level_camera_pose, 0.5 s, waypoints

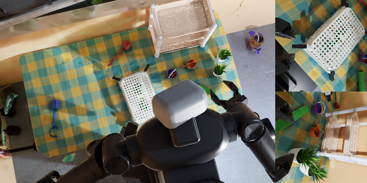R 403 1717 295, -49 46 74, 83 -2 56, 76. L -28 1690 65, 19 88 43, 91 0 -42, 35. Camera 1798, 0 99 15, 100 0 0
R601929324451546574583498556076 L493923266519588543591500458035

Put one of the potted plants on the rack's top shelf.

R610933332463543583591500540076 L493923266519589542591500458036
